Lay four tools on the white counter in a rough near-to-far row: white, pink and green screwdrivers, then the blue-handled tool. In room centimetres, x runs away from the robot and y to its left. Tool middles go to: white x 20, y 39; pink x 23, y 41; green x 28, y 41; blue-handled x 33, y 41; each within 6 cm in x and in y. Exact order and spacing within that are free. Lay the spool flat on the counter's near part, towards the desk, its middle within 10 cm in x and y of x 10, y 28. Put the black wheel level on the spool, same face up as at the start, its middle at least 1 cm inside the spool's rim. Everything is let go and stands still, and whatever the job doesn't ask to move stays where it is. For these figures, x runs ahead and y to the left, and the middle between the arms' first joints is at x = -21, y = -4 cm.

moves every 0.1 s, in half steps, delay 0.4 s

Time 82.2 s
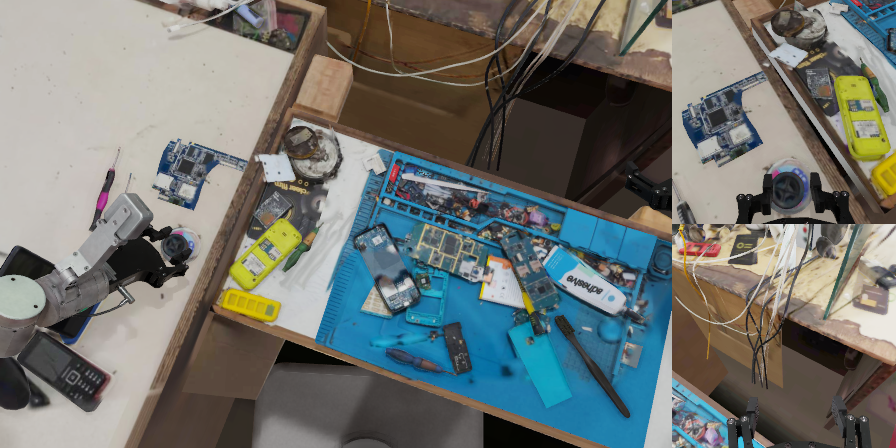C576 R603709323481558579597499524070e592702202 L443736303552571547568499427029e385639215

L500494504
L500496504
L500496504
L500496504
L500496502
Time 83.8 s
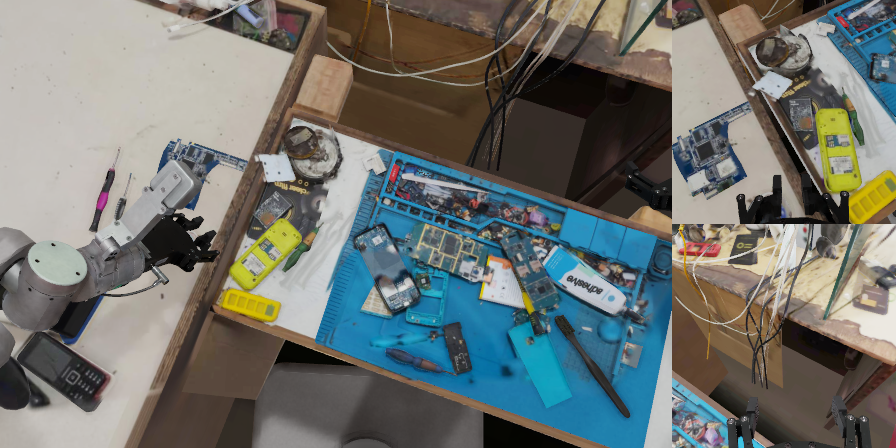C576 R603709323481558579597499524070e592702202 L454727305547577542569498427019e386639219

L563516520484496503500e532490592
L565518516484498507500e542486595
L563520512483498511500e550480595
L562520504481498515500e560476594
L554518498481500519500e566472588
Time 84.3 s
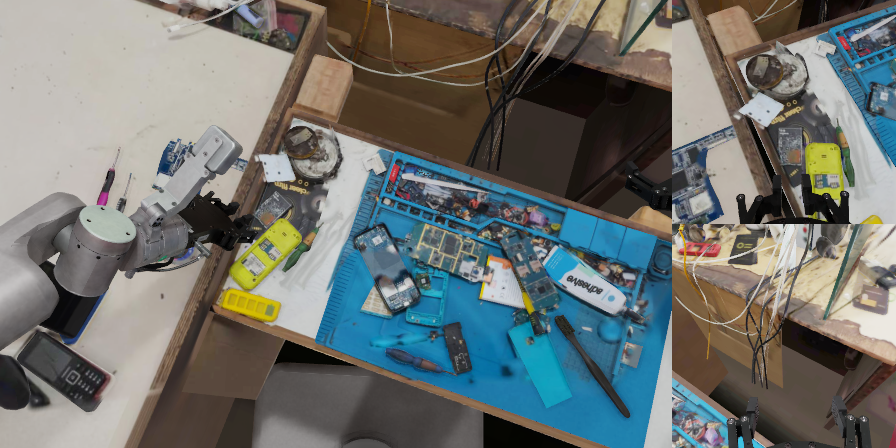C576 R603709323481558579597499524070e592702202 L467729311546581537573489433019e390638237

L549516493483500521500e571470581
L539514490486500523500e576470571
L533512486486502525500e576468563
L525510486488502525500e575470553
L519506487492502524500e571472543
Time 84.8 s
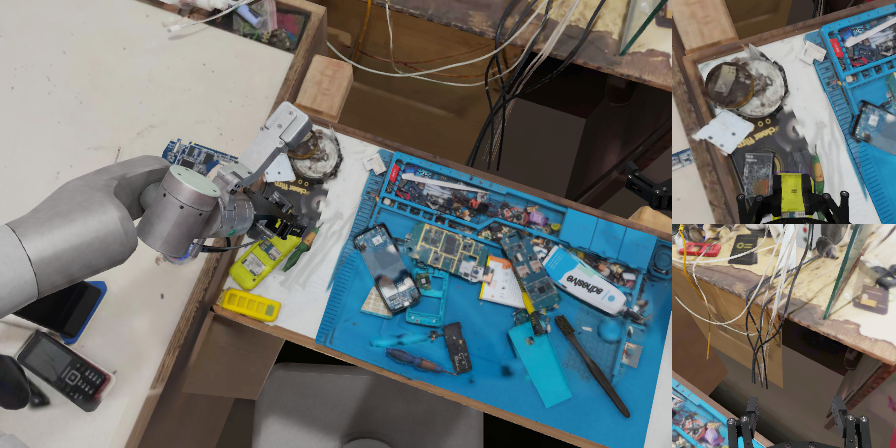C576 R603709323481558579597499524070e592702202 L482734312536591523577485438019e404632259

L513504487493502522500e562474534
L509502491495504518500e552480525
L506500496497502514500e541486517
L502502498497500510500e525492510
Le512496505
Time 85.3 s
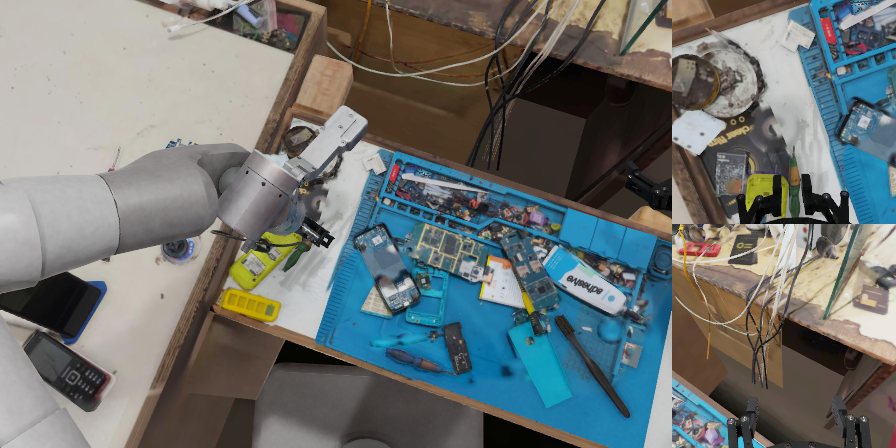C576 R603709323481558579597499524070e592702202 L489736307516598512580494440019e421625273

hold
hold
hold
hold
hold
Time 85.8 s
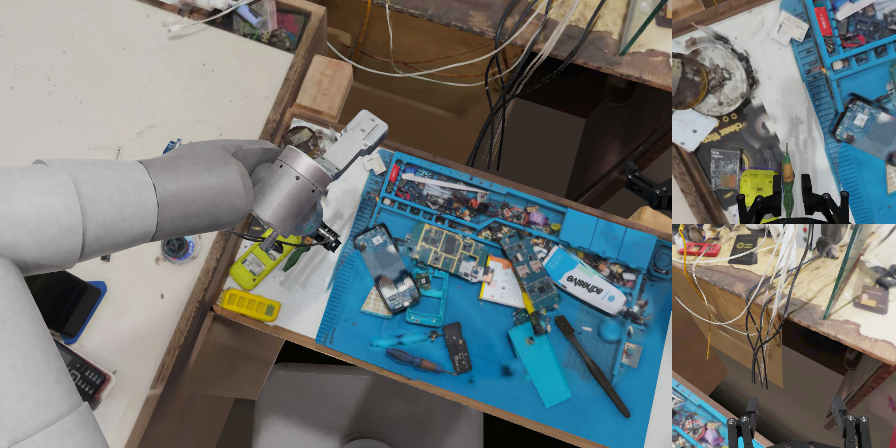C576 R603709323481558579597499524070e592702202 L490736306508599510579499439019e428623276

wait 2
L500508502
L502518504
L504524502500498500500e488542503
L504524502e484548501
L504526498
L502524500
L502522498
L502520498e492528499
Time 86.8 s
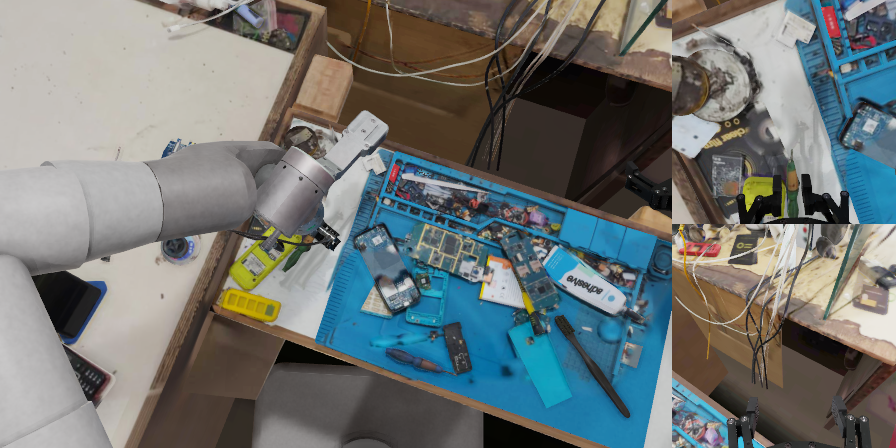C576 R603709323481558579597499524070e592702202 L490739308507599510580501439019e428627277

L500516498e490528497
L500512498
L500508500
L500506500
L502504500500498498481
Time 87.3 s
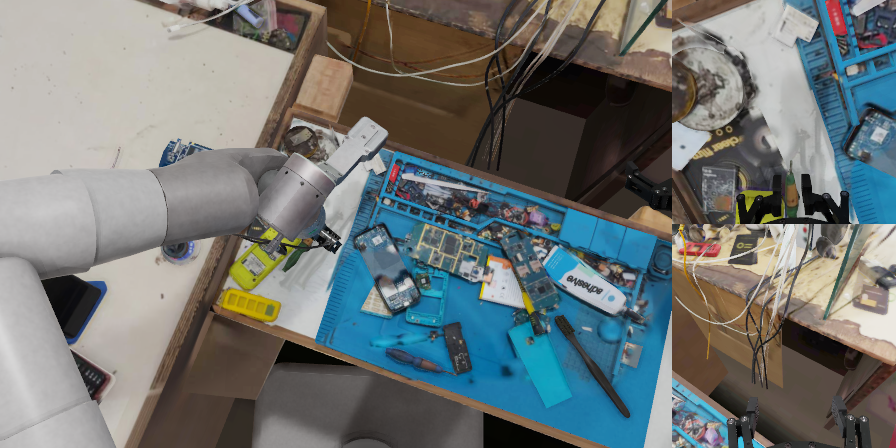C576 R603709323481558579597499524070e592702202 L491744308507599510580500440019e428633277

L502502500500498498481
L500500500500500500490
L500500500500500500490
L500500500500500500490
L500480500
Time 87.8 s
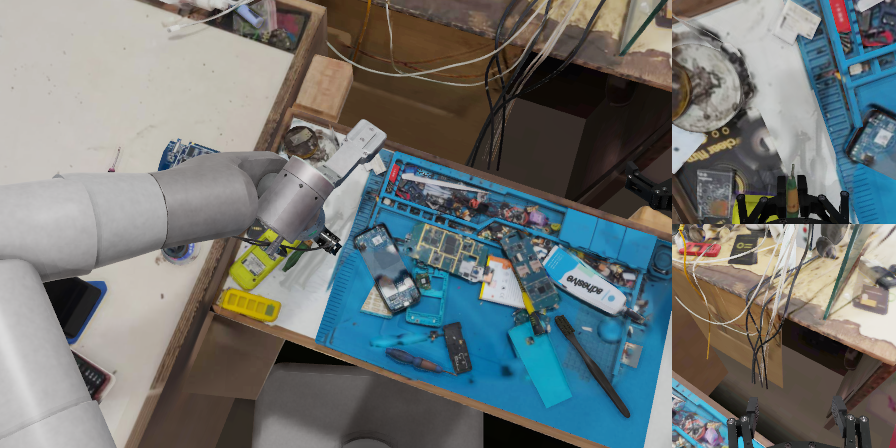C576 R603709323481558579597499524070e592702202 L491746307507599510580500440011e427635277

L500460500
L485446511502506498490
L467442518502514498490e460476475
L448446525500518500490e452476471
L446448525500520498490
L467468518502510500490
L489486509
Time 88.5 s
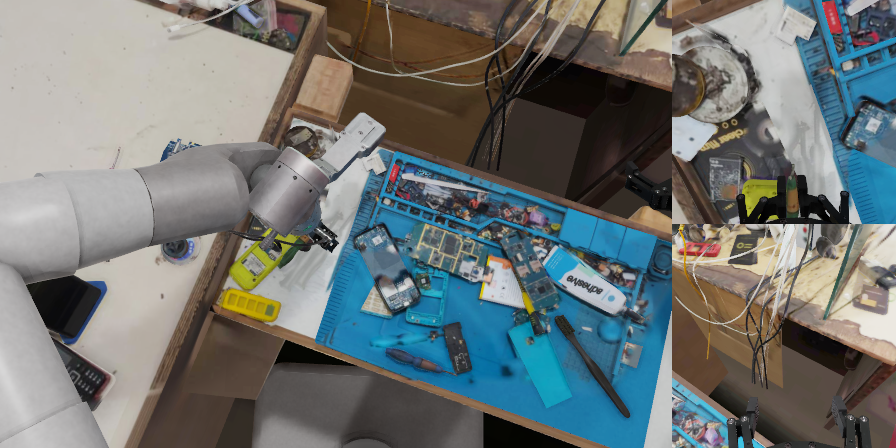C576 R603709323481558579597499524070e592702202 L488739308508599509578500437011e424632275

hold
hold
L495498508500498498490e498500498
L478500535502492498490e492506495
L443502570504482498490e485512491
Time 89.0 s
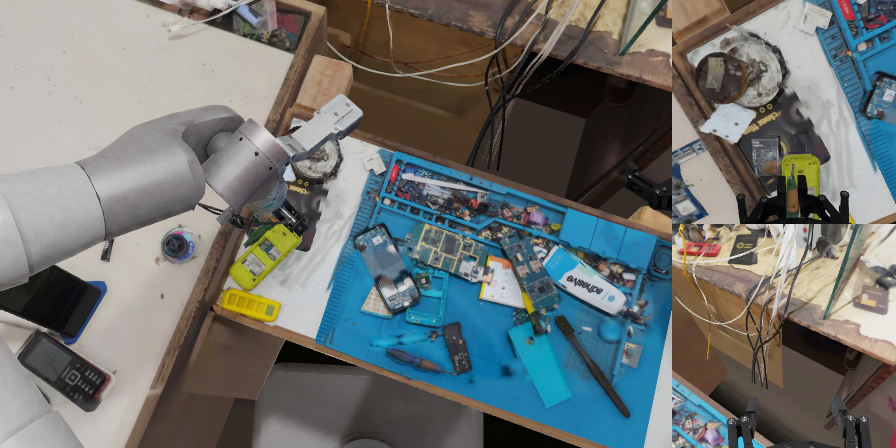C576 R603709323481558579597499524070e592702202 L480731312509599509572500430011e416628270

L408504592502474496490e477518486
L371506602502468496490e473522480
L339506598502462498490e469524478
L316506580500458500490e471524476
L306506558498458502490e471522476
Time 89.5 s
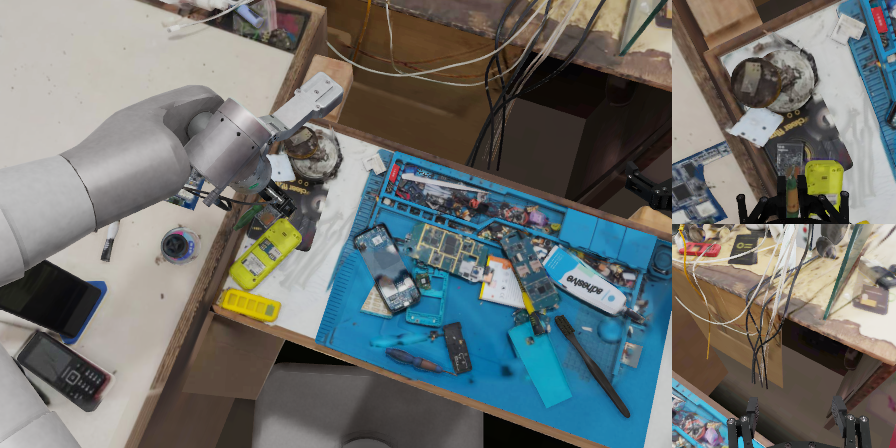C576 R603709323481558579597499524070e592702202 L473731321510599511576499435011e415630269

L307504534496460504490e475520478
L329502511496464504490e477518478
L366500499498470502490e481512483
L418502495498480500490e489506489
L464502496498492500490e496504496
